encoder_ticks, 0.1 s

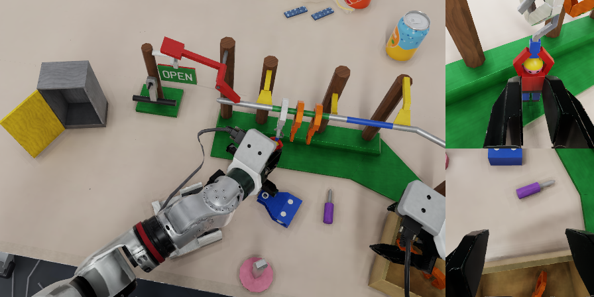R joints -80 -86 104 32 67 -17 72, 290 -262 86, 22 61 -76, 94 -34 1, 66. L joints -47 0 -34 24 -28 24 19, 408 -77 43, 85 -41 -34, -43 -90 2, 15. Camera 75 -59 662, 45 10 -89, 22 -97 0
1139,1069,3234,2414,2806,1854,2862,66,1514,2045,1664,2317,1731,2323,2261,15

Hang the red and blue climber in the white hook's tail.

1139,1069,3234,2414,2806,1854,2862,67,1519,2046,1659,2312,1734,2325,2263,0
